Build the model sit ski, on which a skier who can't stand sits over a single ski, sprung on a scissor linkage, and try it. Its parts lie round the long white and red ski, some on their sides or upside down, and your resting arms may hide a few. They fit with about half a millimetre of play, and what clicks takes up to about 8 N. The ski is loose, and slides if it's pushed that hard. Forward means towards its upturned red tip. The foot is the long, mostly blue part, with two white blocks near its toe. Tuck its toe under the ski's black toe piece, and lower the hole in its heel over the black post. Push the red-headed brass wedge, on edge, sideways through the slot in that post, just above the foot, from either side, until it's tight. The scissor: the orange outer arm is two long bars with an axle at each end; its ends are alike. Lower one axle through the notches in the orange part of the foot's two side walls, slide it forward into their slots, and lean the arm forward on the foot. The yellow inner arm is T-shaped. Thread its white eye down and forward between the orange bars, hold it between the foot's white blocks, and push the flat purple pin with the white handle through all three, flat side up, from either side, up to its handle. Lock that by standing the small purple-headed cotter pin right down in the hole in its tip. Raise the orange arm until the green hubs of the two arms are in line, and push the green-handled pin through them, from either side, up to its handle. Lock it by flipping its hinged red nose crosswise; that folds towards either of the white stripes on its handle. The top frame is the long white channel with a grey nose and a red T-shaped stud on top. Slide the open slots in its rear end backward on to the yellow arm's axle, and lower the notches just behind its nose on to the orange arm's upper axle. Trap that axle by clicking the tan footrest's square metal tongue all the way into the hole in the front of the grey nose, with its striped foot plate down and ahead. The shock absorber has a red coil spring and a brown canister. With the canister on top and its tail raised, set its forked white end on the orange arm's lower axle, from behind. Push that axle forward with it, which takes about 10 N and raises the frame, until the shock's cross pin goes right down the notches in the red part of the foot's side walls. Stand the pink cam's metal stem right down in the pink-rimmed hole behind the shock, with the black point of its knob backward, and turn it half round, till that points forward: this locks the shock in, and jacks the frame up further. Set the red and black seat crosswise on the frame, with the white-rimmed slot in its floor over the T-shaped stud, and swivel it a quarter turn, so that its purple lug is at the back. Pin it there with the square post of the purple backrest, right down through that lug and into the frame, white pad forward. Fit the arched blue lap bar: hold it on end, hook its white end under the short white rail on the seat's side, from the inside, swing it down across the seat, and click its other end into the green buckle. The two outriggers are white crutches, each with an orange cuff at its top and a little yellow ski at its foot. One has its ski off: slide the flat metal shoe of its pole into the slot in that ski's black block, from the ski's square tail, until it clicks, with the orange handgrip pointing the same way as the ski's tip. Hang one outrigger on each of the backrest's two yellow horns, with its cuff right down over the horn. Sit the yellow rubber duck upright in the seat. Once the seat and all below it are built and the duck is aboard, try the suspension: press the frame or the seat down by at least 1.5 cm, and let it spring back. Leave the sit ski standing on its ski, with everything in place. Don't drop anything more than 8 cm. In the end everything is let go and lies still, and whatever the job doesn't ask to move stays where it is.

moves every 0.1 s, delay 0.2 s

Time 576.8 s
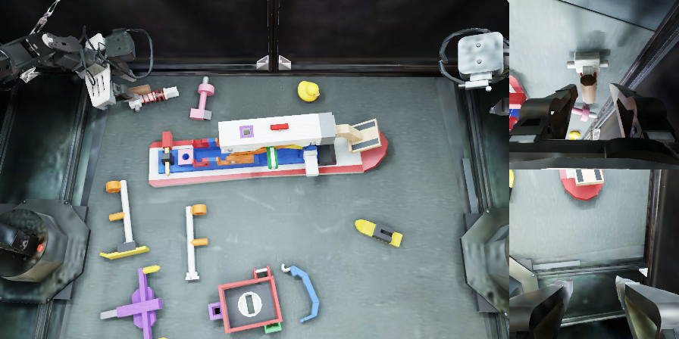C569 R584644335491598520494519402039 L427701375548586515478495597040

L500508494497499500500
L501506494497499500500
L500507493496500500500
L500507493496500500500
L500507493497500500500
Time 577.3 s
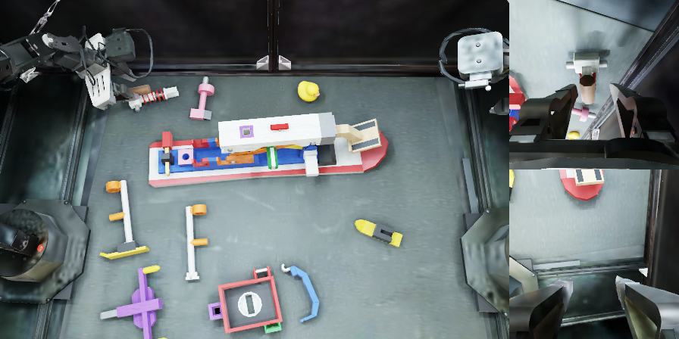C569 R584644335492598520494519402039 L427701375548586516478494597040

L500507494497499500500
L500506494497499499500
L501506494497500499500
L500507493496500500500
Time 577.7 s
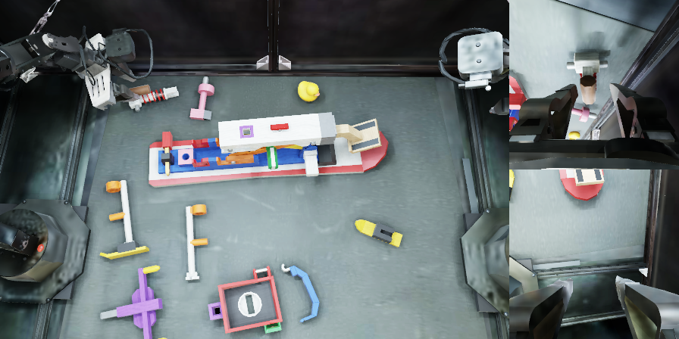C569 R584644335492598520494519402039 L427701375548586516478495597040

L500507493496500500500
L500506494497500500500
L500507494497500500500
L500507495497499500500
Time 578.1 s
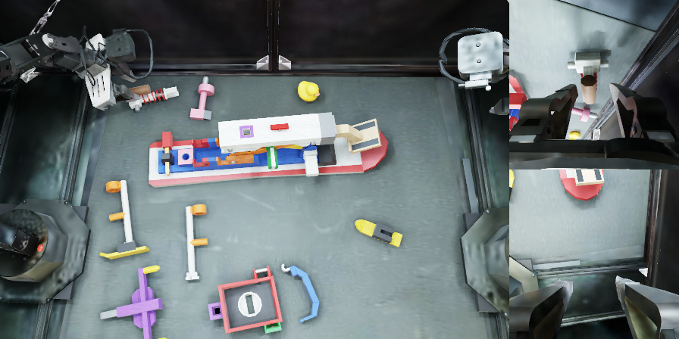C569 R584644335492598520494519402039 L427701374548586515478495598040

L500507494497499500500
L500507494497500500500
L500506494497500500500
L500506494496499500500
L500506494496499500500
L500506494497500500460
L501507494497500499460
L501506494497500499475
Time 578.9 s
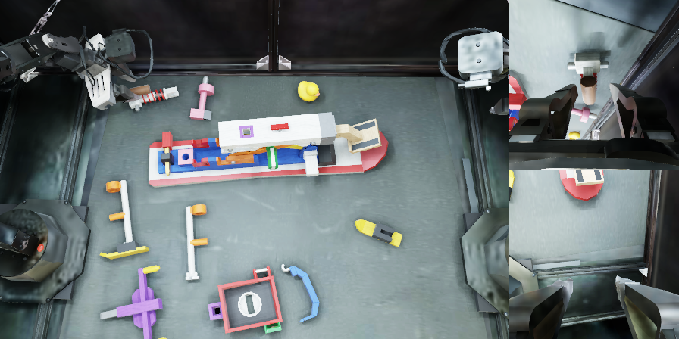C569 R584644335492598520494519402039 L427702374548586515478495597025

L501507494497500500482
L500506494497499500482
L500506494497500500482
L500506494497500500490
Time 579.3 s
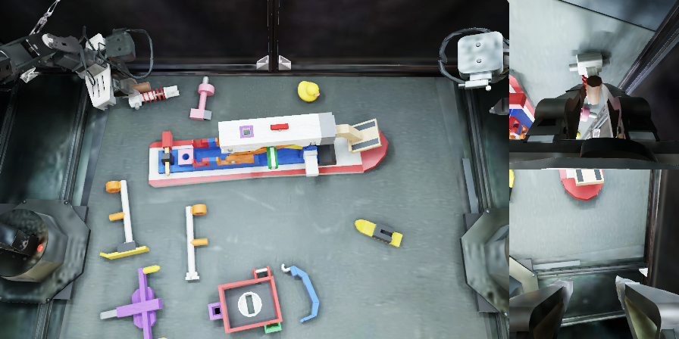C569 R584644335492598520494519402039 L427701375548586515478495597019

L500507493496499500490
L500507494496499500490
L500506494497500500490
L500506494497500500490
L500506494497500500490
L501506494497499499490
L500507494497499500490
L500506494497500500490
L500507493496500500490
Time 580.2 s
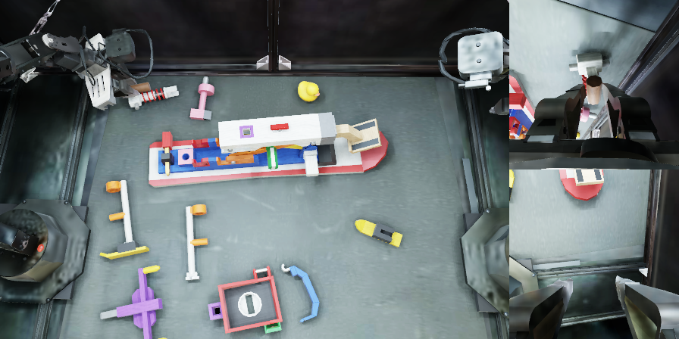C569 R584644335492598520494519402039 L427702375548586516478495597019

L501506494497500500490
L501506494497500499490
L501507494497500500490
L501503494497500500490
L501501494496500500490
L502489495497500499490
L502480497
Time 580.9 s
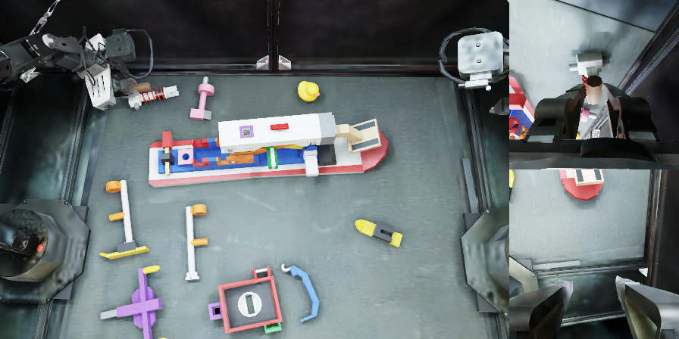C569 R584644335492598520494519402039 L427702374548586515478496597019

L509466494498501500490
L515459489497503501490
L524465481497505503490
L527474475496506505490
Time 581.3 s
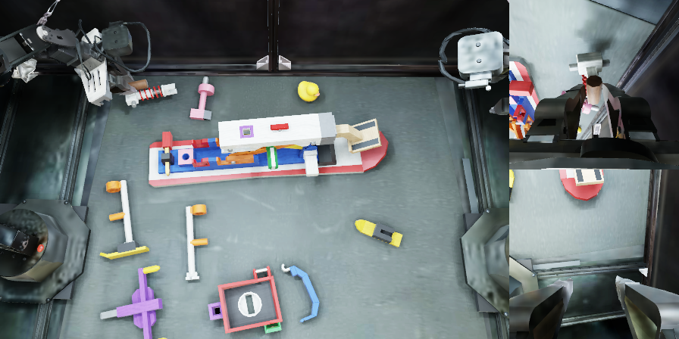C569 R584644335492598520494519402039 L429692372548587512479499598019

L529480473496506506490
L521486481497504504490
L520487480498504504490
L521487477497503505490
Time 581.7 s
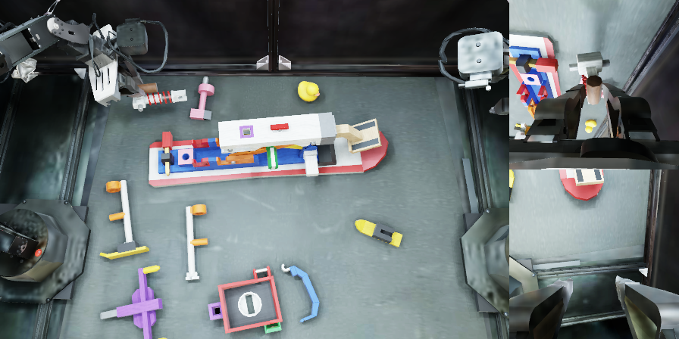C569 R584644335492598520494519402039 L438685363542590504486502599019

L525485471497504507490
L520489478498504505490
L518488477499503505490
L516486475500502507490
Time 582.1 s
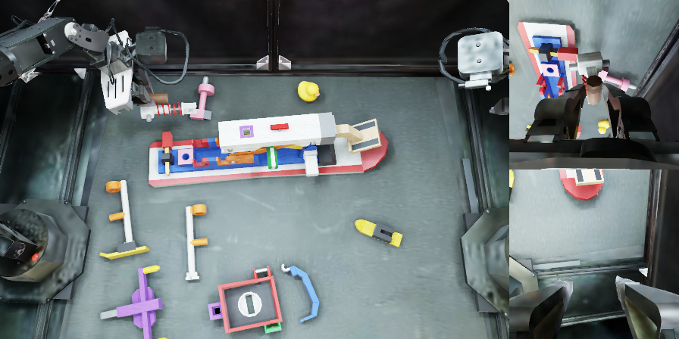C569 R584644335492598520494519402039 L445681354536593500490504599019

L521484469501503508490
L518487476501503506490
L515495476502502506490
L512501477502500506490
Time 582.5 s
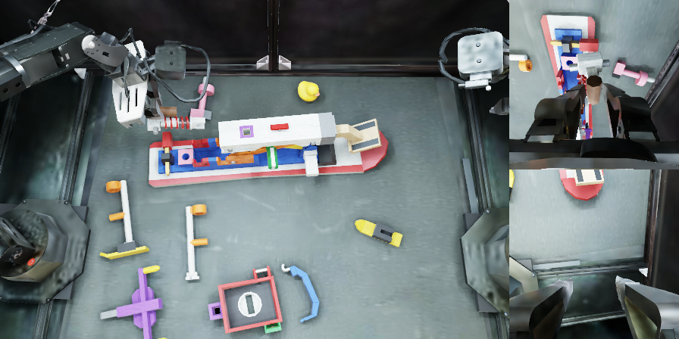C569 R584644335492598520494519402039 L450677345528596500492502600019

L514504476503501506490
L511510480502501504490
L507514487501501503490
L503516491
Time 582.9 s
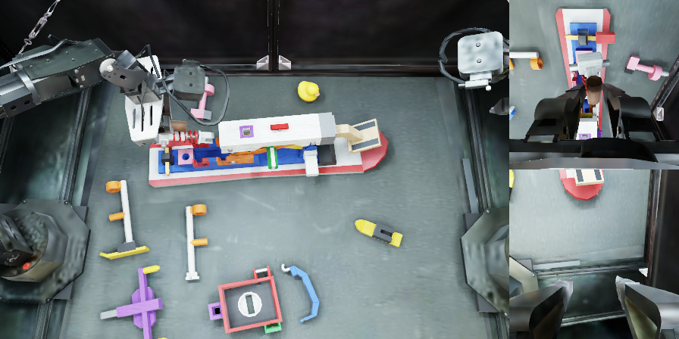C569 R584644335492598520494519402039 L455677337522597503493498600019

L501513494
L502515495499499503490
L502515497499499503490
L502516497498500503490
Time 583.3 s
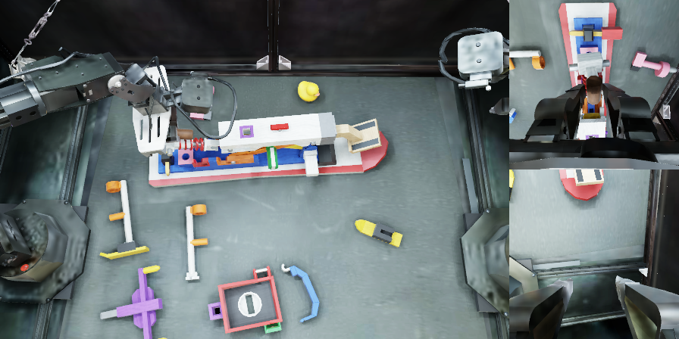C569 R584644335492598520494519402039 L457679336522597505493496600019

L501513497498500503490
L501513497498499502490
L502512498
L501513498498499502490
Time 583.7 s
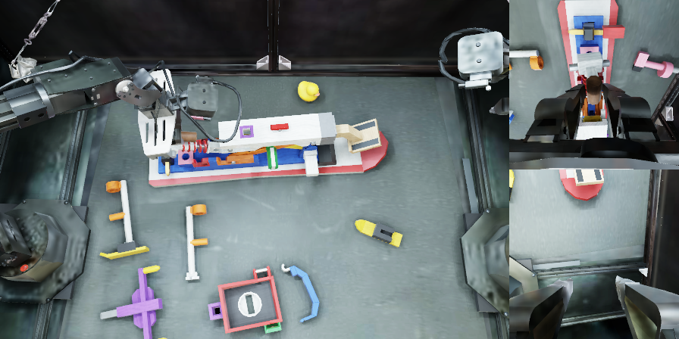C569 R584644335492598520494519402039 L458682336522598505494496600019

L501512497498499503490
L500510497498499502490
L499508498
L498507498
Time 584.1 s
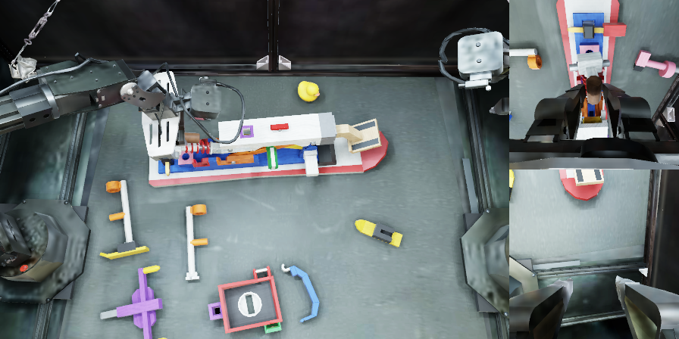C569 R584644335492598520494519402039 L459683336521598505493496600019

L498508497498500502490
L498508497498500502490
L497507498498499502490
L497507498498499502490
L498507497498500502490
L498508497498500503490
L498508498498499502490
L497507498
L498506499
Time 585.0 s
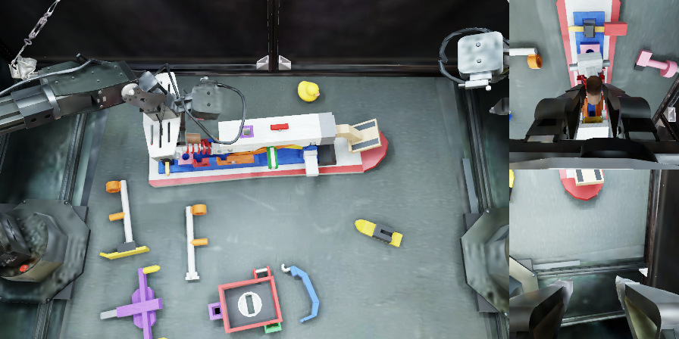C569 R584644335492598520494519402039 L459683336521598505493496600019

L498507498
L498507498
L498507498
L498507497
L498507498
L497506498
L498505498
L498505498
L498505498
L498505498
L498505498
L498505499
L498505499
L498505499
L498505498
L498505499
L498504498
L498504498
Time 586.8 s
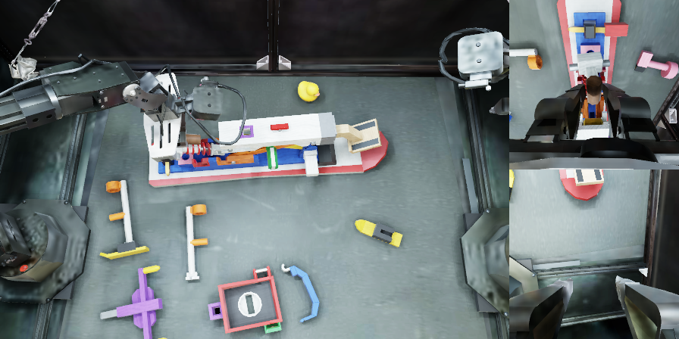C569 R584644335492598520494519402039 L459684336521598505493497600019

L499503498
L498504498
L499503498
L500504498504502501490
L501504499509504500490
L503503498508504499490
L504501498504502499490
hold
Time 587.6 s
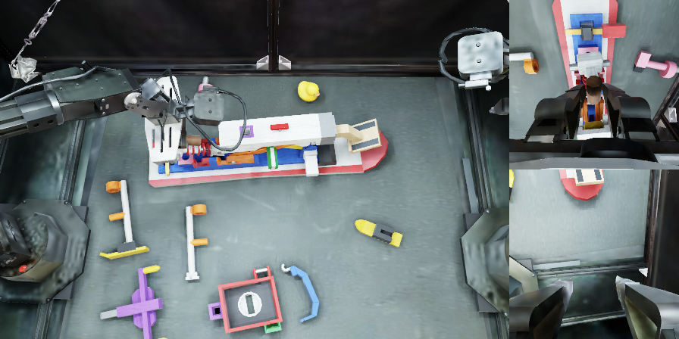C569 R584644335492598520494519402039 L460686335521597510497490599019

hold
hold
hold
L500500500
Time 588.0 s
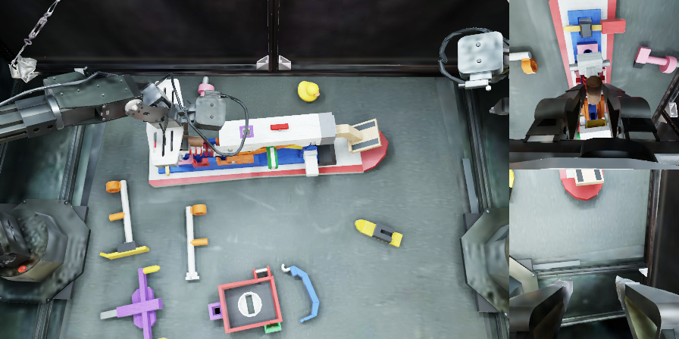C569 R584644335492598520494519402039 L460686335521597511497489599019

L501500500
L503501500
L505501500
L507501501
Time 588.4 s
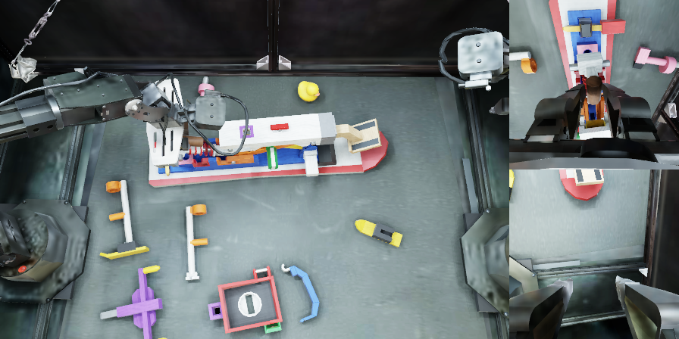C569 R584644335492598520494519402039 L460686335521597511496489599019

L507502501
L508501502
L509500503
L510500502
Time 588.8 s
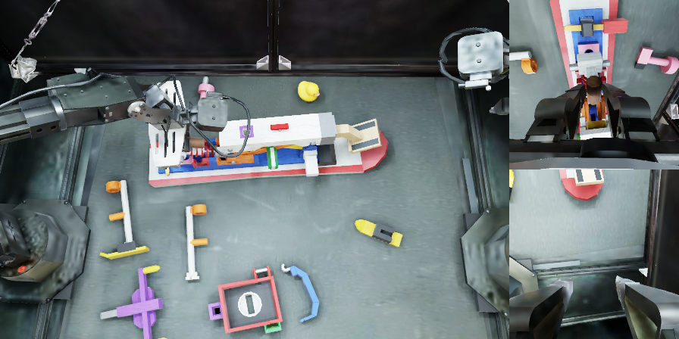C569 R584644335492598520494519402039 L461687335521597511496489599019

L509500502
L508499502
L507499502
L506498502
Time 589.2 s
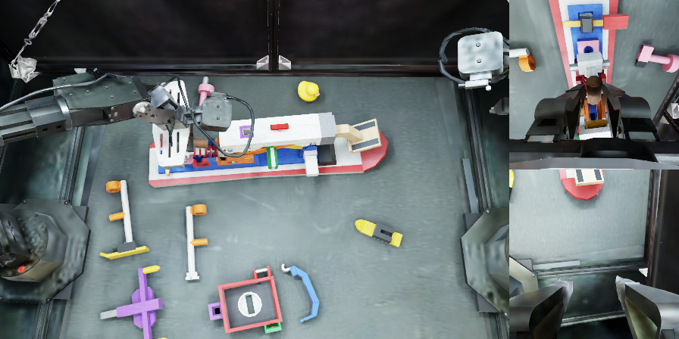C569 R584644335492598520494519402039 L463687335521597511496489599019

L505498501
L505497501
L505498501
L505498501
L505498501
L505498502
L504498501
L504498501
L505498502
L504498501
L504497501501500499490
L502496501502500500490
L501496501
L500495501
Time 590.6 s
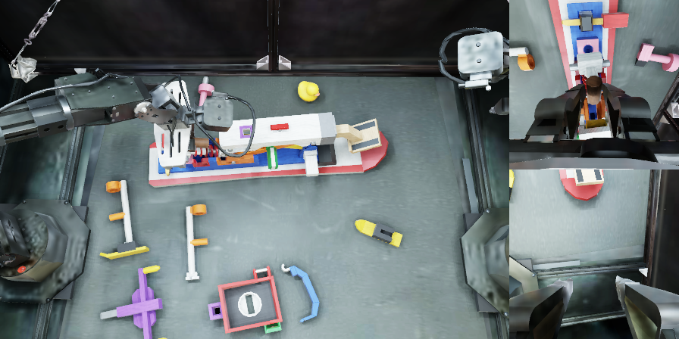C569 R584644335492598520494519402039 L463687335520597512496489599019

L502496500
L506496501
L507496501
L508497502501501499490
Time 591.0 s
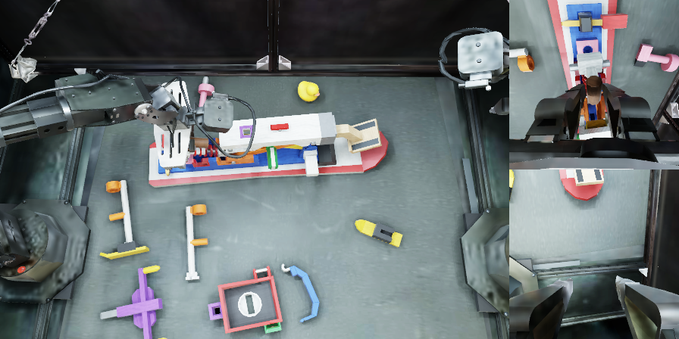C569 R584644335492598520494519402039 L463687335520597512496488599019

L508499502
L509500502
L509500501
L510499501
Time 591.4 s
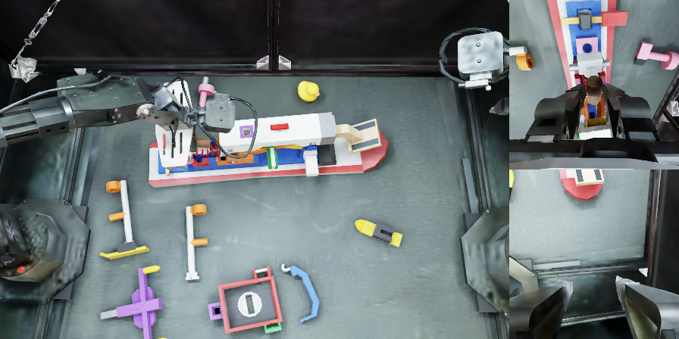C569 R584644335492598520494519402039 L464687336520597513497488599019

L508499502
L506498502
L505498501
L505498501
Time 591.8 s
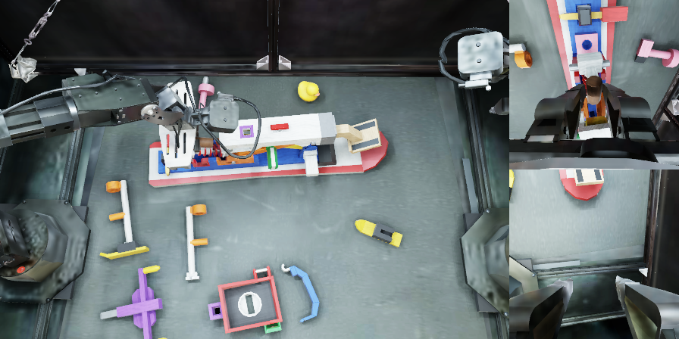C569 R584644335492598520494519402039 L465688336520597513497488599019

L505498502
L505498501
L505498501
L505497501
L505498501
L505498501
L505498501
L505498501
L505498501
L505498501
L506499501
L508500501
L509501501
L510501501
L511501501
L512502500
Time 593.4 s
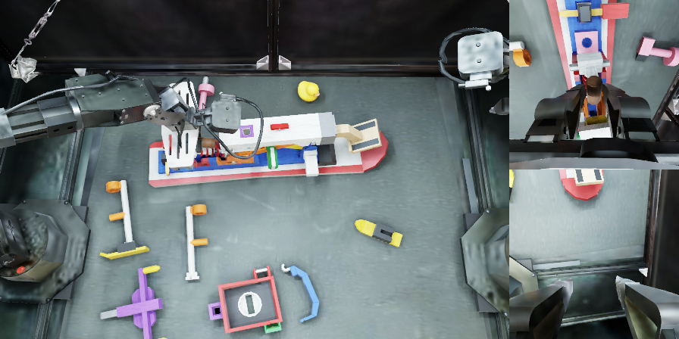C569 R584644335492598520494519402039 L466688336520597513497488599019

L513502500
L513503500500502499490
L512503499
L510502499
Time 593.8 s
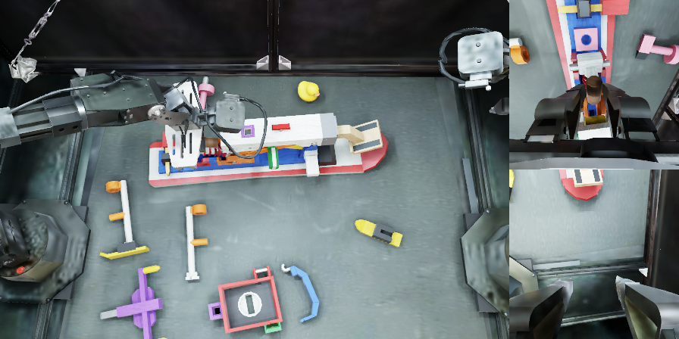C569 R584644335492598520494519402039 L468688336520597513497487599019

L509501499
L509501499
L509502499
L509502499
L509501499
L509502499
L509502499
L509502499
L509502499
L509502499
L509501499
L509502499
L509502499
L509501497
L508502495500501499490
L508502492
L508503489500501498490
L507504490500501497490
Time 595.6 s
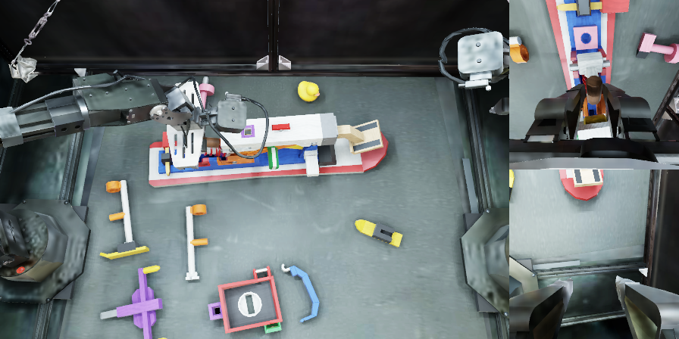C569 R584644335492598520494519402039 L468688336520597513496487599019

L507505490500502496490
L506506493500502495490
L506507495499502494490
L507506496499502494490
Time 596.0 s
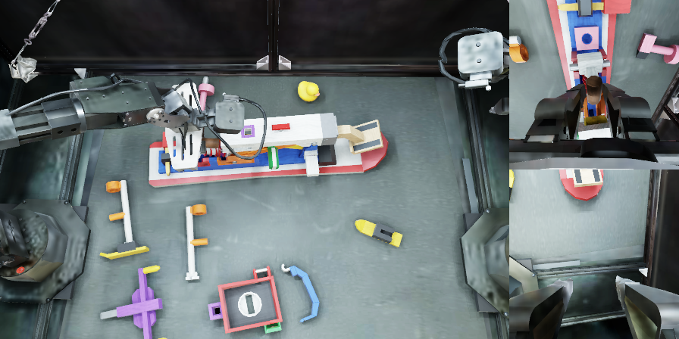C569 R584644335492598520494519402039 L467689336522596515495486599019

L506506497499502493490
L505508498500502493490
L505507498499501494490
L505506497499501497490
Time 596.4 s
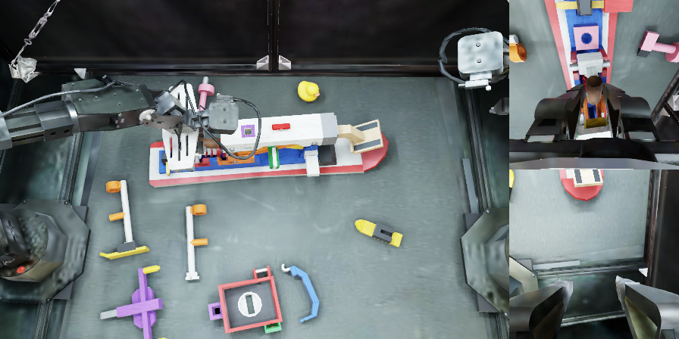C569 R584644335492598520494519402039 L467690336529595514496487599019

L504505497
L505504497
L504504497
L504504496
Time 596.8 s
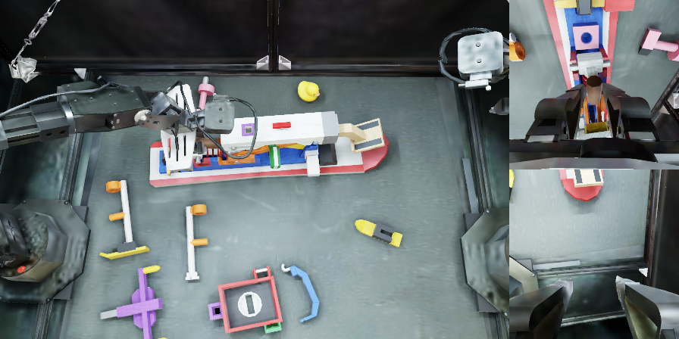C569 R584644335492598520494519402039 L468690336531594514495487599019

L505504497
L505504497
L504505497
L505504497
L505504497
L505504497
L504504496
L505504497
L504504497
L504504497
L505504497
L503505499500501496490
L503506500500501493490
L501507499500501494490
L499508499500500495490
L497507498500501496490
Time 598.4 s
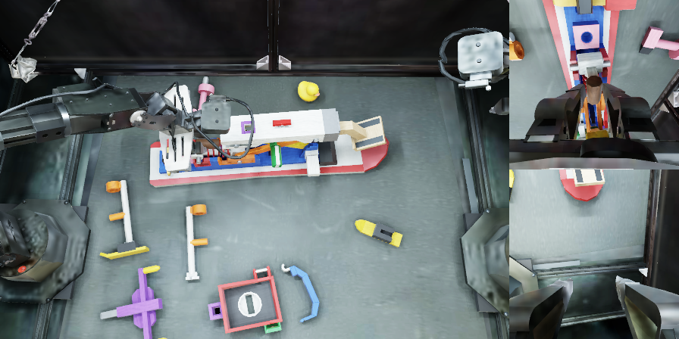C569 R584644335492598520494519402039 L468691336537592514495487599019

L495508498500501497490
L494508498500501497490
L494508498500501497490
L494508498500501497490
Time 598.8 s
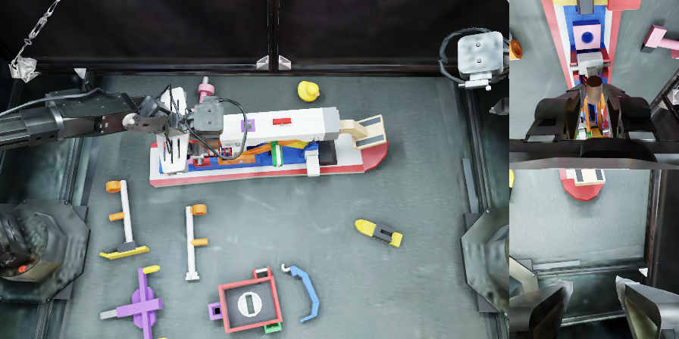C569 R584644335492598520494519402039 L467692336542589514494487599019

L493509498500501496490
L493509498500501495490
L494509499499500495490
L494508499
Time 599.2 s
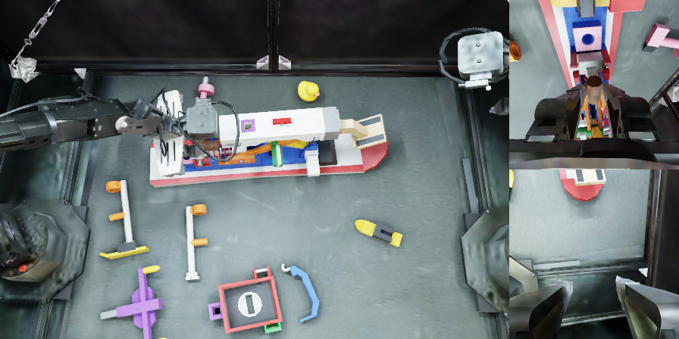C569 R584644335492598520494519402039 L467693336549586515494486599019

L494507499
L495507499
L494507499
L494506499
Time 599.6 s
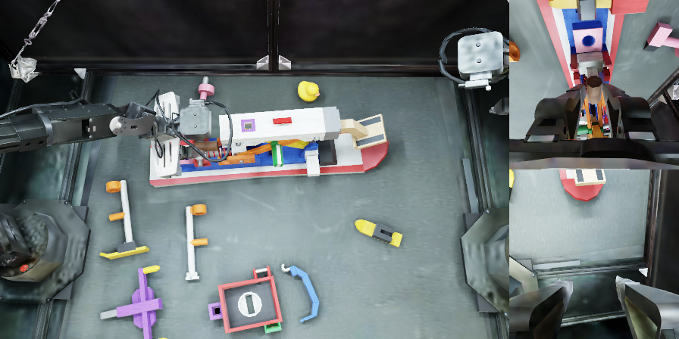C569 R584644335492598520494519402039 L467693335552584515494486599019

L495506499
L494507499
L495506500
L494508499
L495506499
L495507499
L495507499
L495507499
L498503500499500501490
L501499500500500500490
L501499500500500500514
L500500500500500500511
L500500500500500500508
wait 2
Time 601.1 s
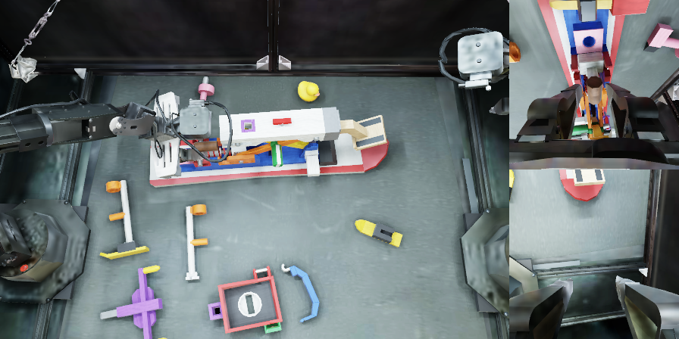C569 R584644335492598520494519402039 L467693335552584515494487599029

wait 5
L497493499
L494487499
L488475502500502503500
L484467507501503507500
L493475522502504513500
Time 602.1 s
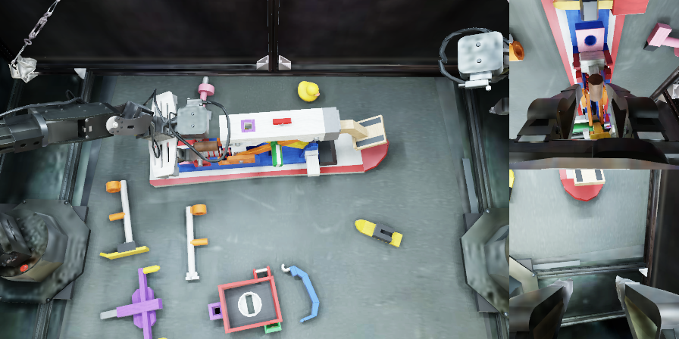C569 R584644335492598520494519402039 L465691334551585513496487599029

L504487534503506517500
L507500542503506521500
L506505546504504522500
L504503533503502514500
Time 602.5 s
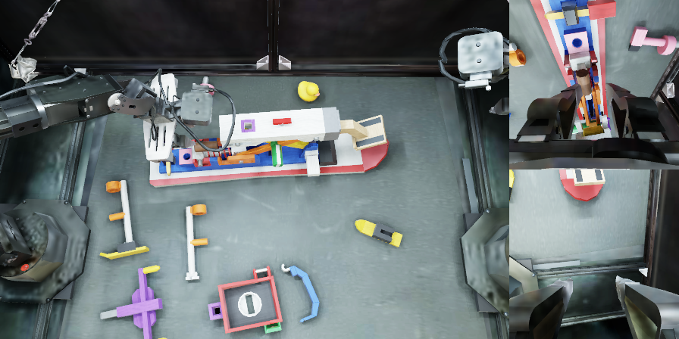C569 R584644335492598520494519402039 L464686342534593512506486599029

L501508531503500513500
L501511531504500512500
L500512532504499512500
L501506525503499508500
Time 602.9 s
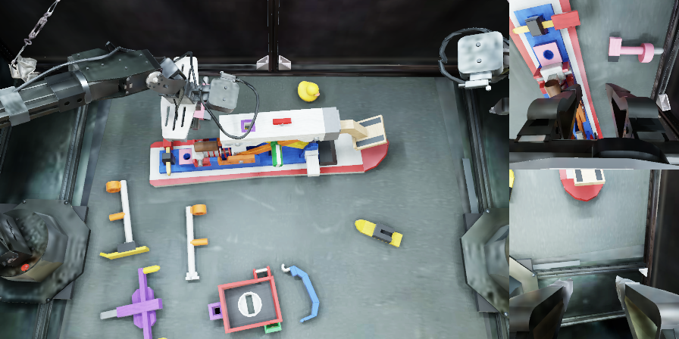C569 R584644335492598520494519402039 L465690352516598514511484598029

L500507519503499505505
L500508516503499503505
L500508514502499502500
L501506512502499502500
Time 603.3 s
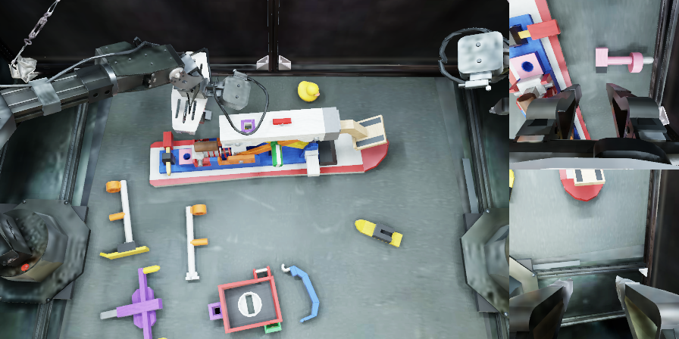C569 R584644335492598520494519402039 L464695357507598516513483598033

L501503511
L501502511
L502503510502499501500
L500503511
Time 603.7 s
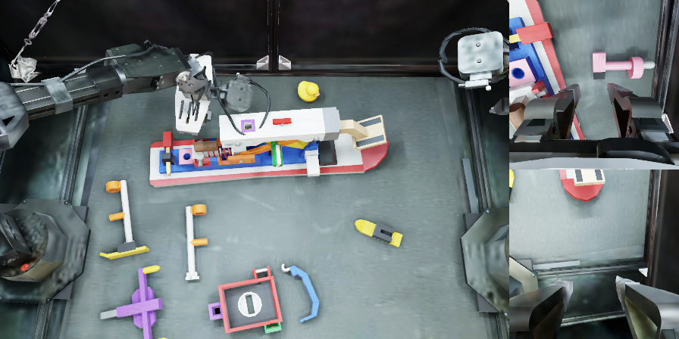C569 R584644335492598520494519402039 L464698358504599517514483598033

L501503510
L502500508
L501498508
L501496507
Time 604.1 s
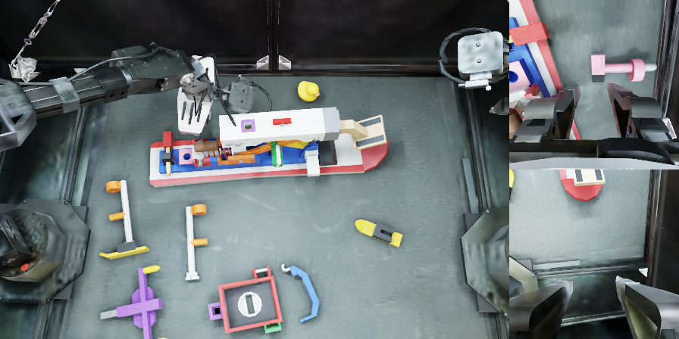C569 R584644335492598520494519402039 L464701359503599517514483598033

L501495508
L501495508
L500495507
L501495507
L501495508
L501494508
L501495508
L500495507
L500495507
L501495508
L501495507
L501495507
L501495507
L501495507
L501495507
L500495507
L500495507
L501496506
L501496505
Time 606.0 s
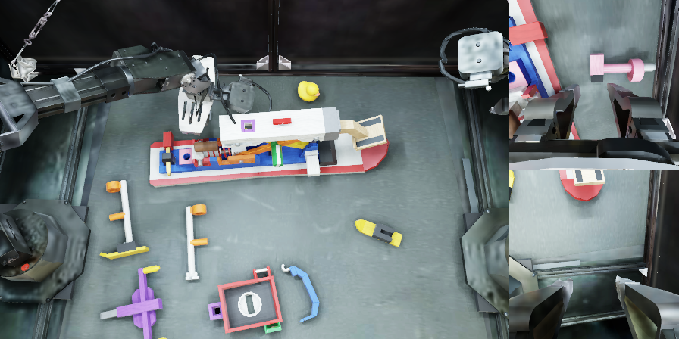C569 R584644335492598520494519402039 L464701360503598517514483597033

L501496505
L501495505
L500497505
L500497505
L500497505
L501505506
L501511507
L501515506
L500513505
L498512503
